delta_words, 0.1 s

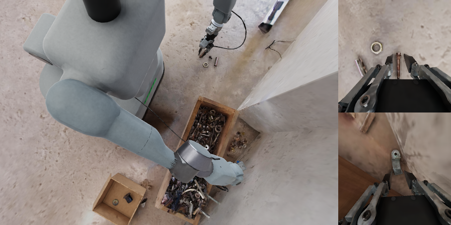R 312 1091 -211, 9 98 -19, 42 -21 -88, 36. L 224 1112 580, -24 90 -36, -77 5 63, 29. Camera 1121, 0 99 15, 100 0 0

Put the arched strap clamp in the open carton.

R left 2 down 5 near 1 tipaway 1 cw 1 open 1 L open 1
